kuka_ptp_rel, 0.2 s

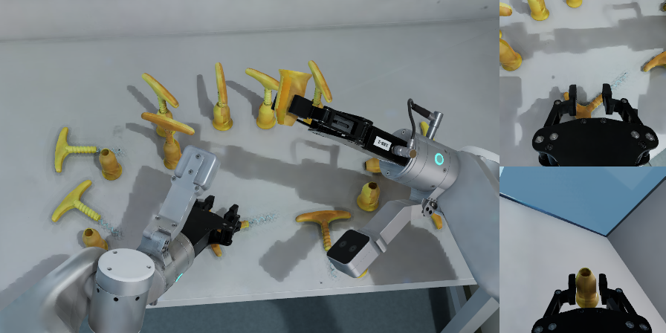R joints 54 26 -50 -53 -81 -39 -72, 531 -51 356, 4 84 55, -61 -41 67, 28. L joints -39 27 54 -90 -63 37 25, 575 34 57, 72 -38 -59, -42 -90 6, 29. Camera 149 1 870, 52 -1 -85, -1 -100 1

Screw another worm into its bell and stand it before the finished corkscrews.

R: GRIP(0.0)
L: PTP_REL {A1 -4.45, A2 5.13, A3 4.76, A4 4.13, A5 5.55, A6 -5.29, A7 -20.40}
L: GRIP(28.3)
